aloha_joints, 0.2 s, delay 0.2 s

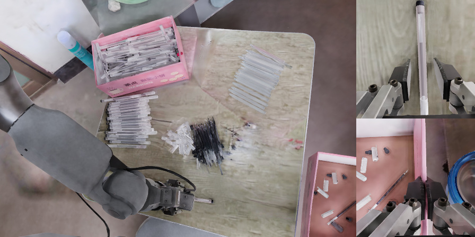R joints 45 -56 -129 98 46 6 -8, 128 -506 14, 65 -10 -75, -15 -99 0, 6. L joints -15 -75 114 -118 -80 28 -30, 145 3 15, -1 -22 -98, -100 5 0, 27. Camera 160 -185 863, 25 26 -93, 7 -97 -25
[-0.262, -1.312, 1.987, -2.068, -1.396, 0.493, -0.530, 0.27, 0.793, -0.978, -2.250, 1.709, 0.804, 0.108, -0.140, 0.06]

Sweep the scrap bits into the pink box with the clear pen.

[-0.348, -1.282, 1.988, -2.142, -1.425, 0.480, -0.511, 0.27, 0.471, -1.012, -1.964, 2.018, 0.893, 0.023, -0.184, 0.00]
